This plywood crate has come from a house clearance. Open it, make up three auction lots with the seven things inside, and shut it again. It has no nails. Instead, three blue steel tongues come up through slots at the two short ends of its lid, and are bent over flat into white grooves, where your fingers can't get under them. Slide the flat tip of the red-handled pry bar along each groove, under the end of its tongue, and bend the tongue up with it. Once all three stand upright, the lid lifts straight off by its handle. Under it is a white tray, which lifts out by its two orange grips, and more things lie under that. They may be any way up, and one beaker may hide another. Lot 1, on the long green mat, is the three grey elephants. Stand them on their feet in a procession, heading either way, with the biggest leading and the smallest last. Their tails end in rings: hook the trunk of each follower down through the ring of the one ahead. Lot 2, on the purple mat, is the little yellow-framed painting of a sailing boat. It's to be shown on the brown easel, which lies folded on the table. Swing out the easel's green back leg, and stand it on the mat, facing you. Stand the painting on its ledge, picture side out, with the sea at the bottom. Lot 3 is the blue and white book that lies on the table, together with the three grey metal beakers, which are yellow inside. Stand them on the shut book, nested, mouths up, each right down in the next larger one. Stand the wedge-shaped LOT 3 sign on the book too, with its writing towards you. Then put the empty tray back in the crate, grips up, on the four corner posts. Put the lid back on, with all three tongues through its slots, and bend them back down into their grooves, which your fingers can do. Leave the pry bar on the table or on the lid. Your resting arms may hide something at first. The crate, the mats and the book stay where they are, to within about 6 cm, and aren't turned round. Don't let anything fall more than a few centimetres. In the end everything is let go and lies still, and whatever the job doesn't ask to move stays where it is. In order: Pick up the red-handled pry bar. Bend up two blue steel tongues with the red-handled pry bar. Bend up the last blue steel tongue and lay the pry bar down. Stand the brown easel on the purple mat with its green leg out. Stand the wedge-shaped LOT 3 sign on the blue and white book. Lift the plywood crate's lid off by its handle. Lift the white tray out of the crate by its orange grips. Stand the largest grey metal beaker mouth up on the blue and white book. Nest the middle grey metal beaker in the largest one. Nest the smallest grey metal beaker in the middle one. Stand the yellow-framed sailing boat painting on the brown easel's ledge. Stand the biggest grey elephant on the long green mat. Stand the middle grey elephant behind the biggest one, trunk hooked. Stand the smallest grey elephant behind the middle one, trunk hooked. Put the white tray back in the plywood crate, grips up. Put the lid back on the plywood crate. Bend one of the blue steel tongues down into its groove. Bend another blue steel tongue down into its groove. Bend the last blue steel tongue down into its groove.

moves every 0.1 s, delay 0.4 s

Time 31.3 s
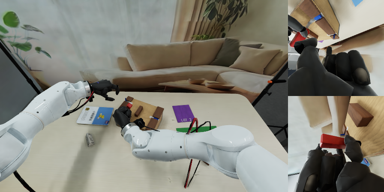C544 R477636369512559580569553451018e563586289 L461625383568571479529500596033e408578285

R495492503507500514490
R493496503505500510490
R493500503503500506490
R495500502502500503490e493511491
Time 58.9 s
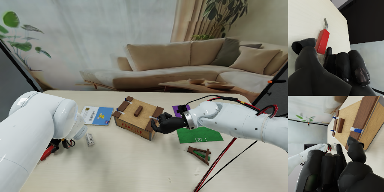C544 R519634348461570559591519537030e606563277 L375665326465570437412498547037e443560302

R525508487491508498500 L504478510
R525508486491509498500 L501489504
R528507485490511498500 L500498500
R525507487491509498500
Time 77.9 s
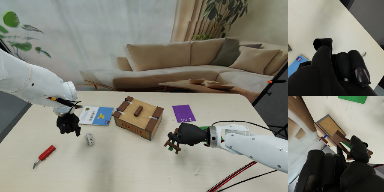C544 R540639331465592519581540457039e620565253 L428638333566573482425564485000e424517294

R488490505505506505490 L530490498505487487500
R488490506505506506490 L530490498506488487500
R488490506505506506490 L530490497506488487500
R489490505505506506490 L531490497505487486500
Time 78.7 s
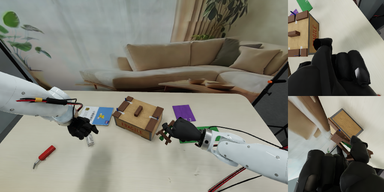C544 R534632337458582539565558451039e619568252 L451631333587544520461589476000e410513285

R489490506505506505490 L531491496505487487500
R488490505505506506490 L531491496506488486500
R488490506505506506490e493515501 L531492495505488486500
R487490505505506506490 L531492495504488487500
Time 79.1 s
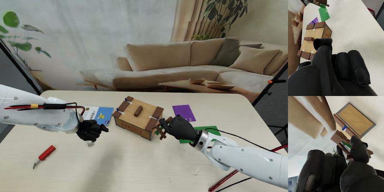C544 R530627340456575549555566449039e618571253 L462627334588524541483596479000e404515282

R488489506505507506490 L532491496505488487500
R488490506505506506490 L531492496505487486500
R488490506505506506490 L531493495505487486500
R490492506505506505490 L530493495504489488500
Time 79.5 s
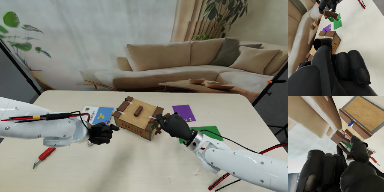C544 R525622343456566561544575450039e615576254 L476622333580501560508599488000e400523283

R491493505504505504490 L527494495503491489500
R493494504503504503490 L521495497503493491500
R494495503503503503490 L515496501501496495500
R496496503502502503490e494512496 L512496505500498497500
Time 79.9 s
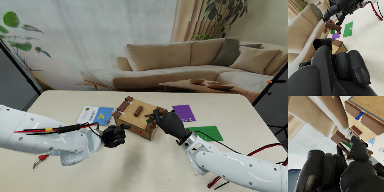C544 R521618346457558570533582453039e611581256 L487618333565481574528596500000e401532287

R497498503501502502490e495511494 L508496507
R498498503 L506497506501498499500
R497498501501502501490 L505497506
R497497501502502501490 L506498505500499499500
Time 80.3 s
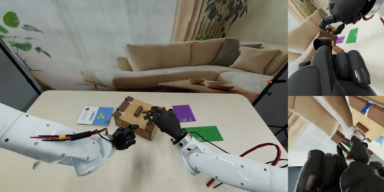C544 R519616347458553574528585455039e609585257 L494616334558474577536593504000e404539291

R497498501501501502490 L505498505500499499500e499508500
R498499502501501502490e495510494 L505498504501499499500e499508500
R499499501e496509494 L503498503
hold
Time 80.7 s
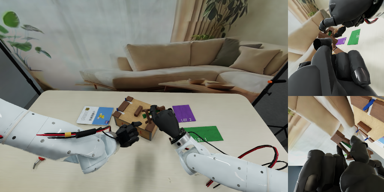C544 R518615348459551576525586456039e607588256 L497615336556473578537593506000e406540292

hold
hold
hold
L504504510
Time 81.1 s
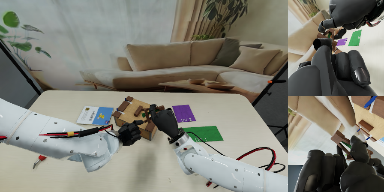C544 R518615348459550576523587456039e606590255 L498615337555471579538592507000e406542292

L509507519
L507507521
L503507518
L500507517
L500506516
L499506517
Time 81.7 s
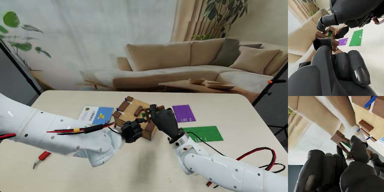C544 R518615349459550577523587456039e606590255 L500617342555472579538592507000e408544293

L500506517e501510500
L500505516e501510500
L500504514
L500503511
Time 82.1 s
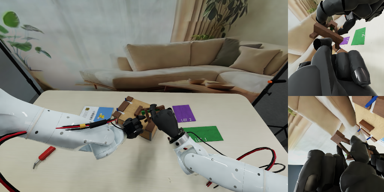C544 R518615349459549577523587456039e606590255 L500621348555472579538592507000e410546294

L500501507
L500501507
L501501507
L501501508
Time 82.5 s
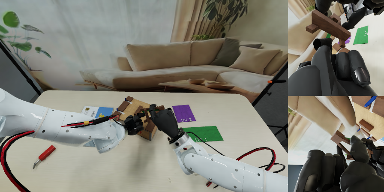C544 R517615348459549577523587456039e606590255 L501623353555472578538592507000e411549295

L501502508
L501502507
L500500505
L500499502
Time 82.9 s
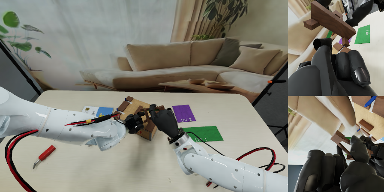C544 R517615348459549577523587456039e606590255 L501624355555472579538592507000e412550295

hold
hold
hold
hold
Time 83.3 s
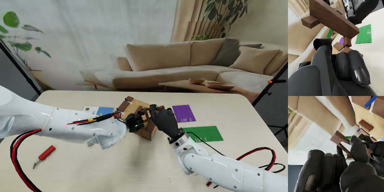C544 R518615348459550577523587456039e606590255 L501624357555472579538592507000e412550295

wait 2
L492502488
L485504475
L483509465
L491507476
Re499505494 L495499475
Re498506492 L495491469
L495490461
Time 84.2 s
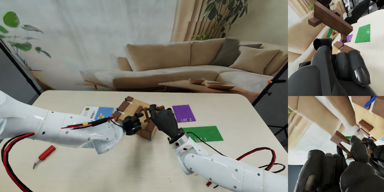C544 R518615348459550577523587456039e606590254 L497625352554470579538592509000e409550294

L498494474
R503501503500500497490 L498490476
R507503506500500494490 L496482474
R510504507501499493490 L497480470
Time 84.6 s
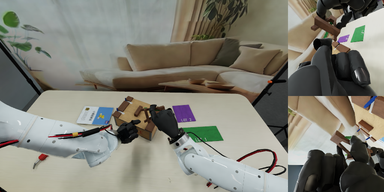C544 R518615348459550576523587456039e606591253 L494623342554470579538592509000e405548291

R518509512501499488490e506494496 L499489481e488497491
R526514517502499482490e509491498 L500498492e491505493
R522509513501500488490 L500501497
R521509514501500488490 L501501497
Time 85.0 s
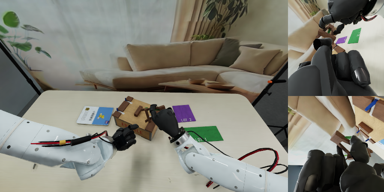C544 R519616350461552576528585456039e607590253 L492616331554471579538592508000e401544288

R523513516501498483490 L501501497
R520509513501500488490 L501501497
R520509514502500488490 L501501498
R523514516502498483490 Le495506496
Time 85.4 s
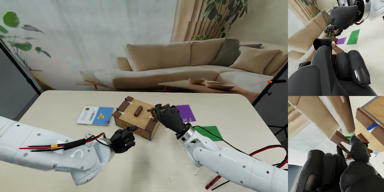C544 R526620355470558576546579458039e609586254 L492615330554471579538592508000e398544286

R521509513501500487490 Le494507495
R520508513501500488490
R522514516501498483490
R520510513501500488490
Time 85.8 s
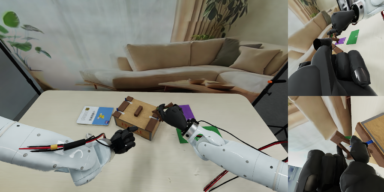C544 R534624360480561577560570460039e610584255 L492615329555471578538592507000e398544286

R520509513501500488490
R524514516501498483490
R519509513500500488490 Le495506495
R518509513500500488490 Le494507495
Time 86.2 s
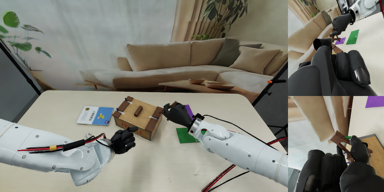C544 R543629366492562578573556462039e611580258 L492615329555471579538592507000e397546285

R522514515501498483490
R519509513501499488490
R518509513501500489490
R521514515501499483490
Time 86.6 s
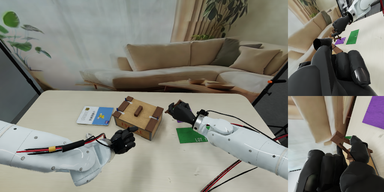C544 R550633371503563578584541464039e611579260 L492615329555471579538592507000e396547285

R517511511500500488490
R515509511500499490490
R516512512501499488490 Le495506495
R519511512501500488490 Le495506495
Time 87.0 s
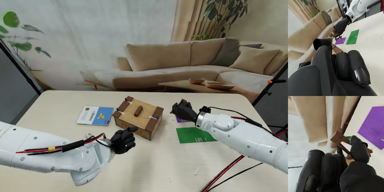C544 R558638377515559579591522466039e610578263 L492615329555471579538592507000e396547284

R511507507500500493490
R506509504499500497490
R503513502499500498490
R503513501500500497490
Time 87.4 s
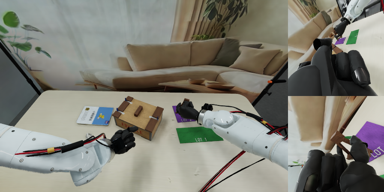C544 R565641381522555580594509468039e608578266 L492615329555471579538592507000e395548283

R503512500
R503511500
R503511500499500498490 Le496505496
R502511500 Le496506495
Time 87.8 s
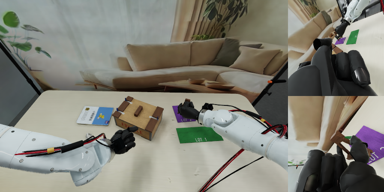C544 R566644383524554581595505468039e606578268 L492615329555471579538592507000e395549283

R502511500
R502508499
R502506498
R501504498
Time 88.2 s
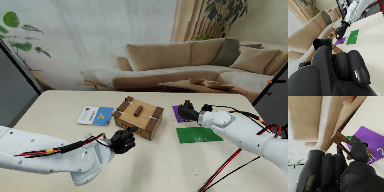C544 R567647383525553581595503469039e605579269 L492615329555471579538592507000e394550282

R501503498
R500503498
R500503498
R501502499
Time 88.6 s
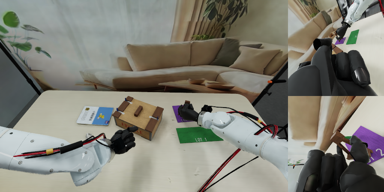C544 R567648384525553581595503468039e604580269 L492615329555471579538592507000e394550282

hold
hold
R501504500500501499490
R502507500
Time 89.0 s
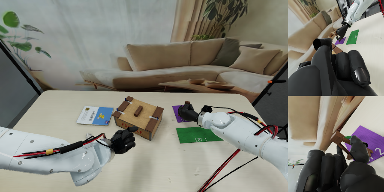C544 R567649383525554581595503468039e604580269 L492615329555471579538592507000e394550282

R502508499
R501506499
R500506500499501500490
R499507500
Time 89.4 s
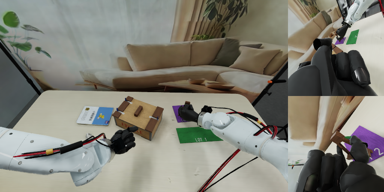C544 R568650383526554580595502468039e604581269 L492615329555471579538592507000e394550282

R500505500
R501503500
R500501500
hold
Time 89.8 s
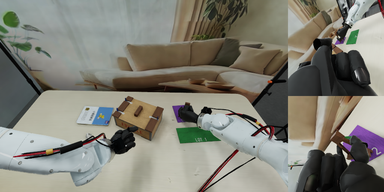C544 R568652383527554580594502467039e603582270 L492615329555471579538592507000e394550282

hold
hold
hold
hold
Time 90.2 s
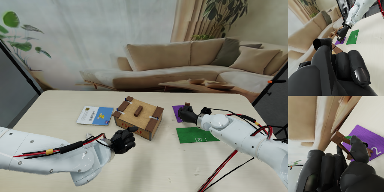C544 R568653383527554580594502467039e602582270 L492615329555471579538592507000e394550282

hold
R500501499500500500524 L500500500500500500540
R500501499500500500524 L500500500500500500540
R500501499500500500512 L500500500500500500540
L500500500500500500540
R500498501 L500500500500500500540
L500500500500500500525
L500500500500500500510
